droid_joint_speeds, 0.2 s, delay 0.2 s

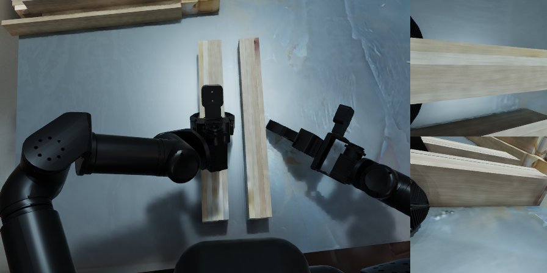R joints -15 -70 55 -110 -118 1 4, 426 -191 22, 63 62 -46, -5 -57 -82, 0. L joints 93 162 60 -106 130 -15 66, 467 -30 35, 57 -6 -82, -10 -100 1, 66. Camera 145 28 1012, 26 -3 -96, -12 -99 0

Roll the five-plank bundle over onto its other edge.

[0.00, 0.00, 0.00, 0.00, 0.00, 0.00, 0.00, 1.00, -0.01, 0.01, 0.02, -0.01, 0.00, 0.00, 0.04, 0.16]
